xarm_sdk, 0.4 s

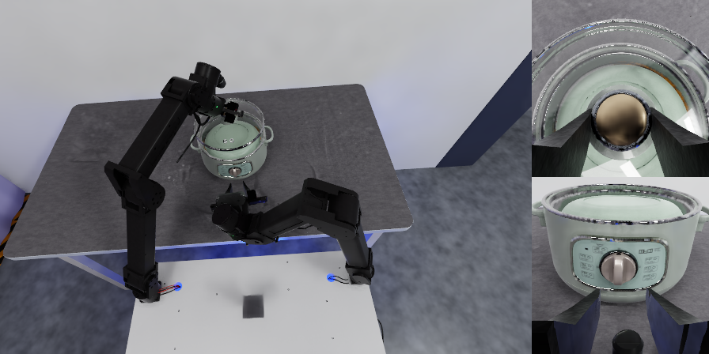R 281 36 101, 97 7 -22, 7 -100 2, 36. L 471 54 237, 53 -29 -80, -47 -88 1, 46. Camera -199 -40 860, 55 -2 -83, -7 -100 -3
right.set_servo_cartesian([281.2, 36.4, 101.3, 174.9, -77.2, 9.2])
right.set_gripper_position(347)
left.set_servo_cartesian([471.2, 54.0, 236.6, 179.1, -37.1, -27.3])
left.set_gripper_position(441)

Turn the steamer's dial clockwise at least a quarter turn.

right.set_servo_cartesian([281.1, 36.1, 101.0, 174.2, -77.1, 9.7])
right.set_gripper_position(341)
left.set_servo_cartesian([471.3, 54.0, 232.9, 179.2, -36.4, -27.0])
left.set_gripper_position(4)
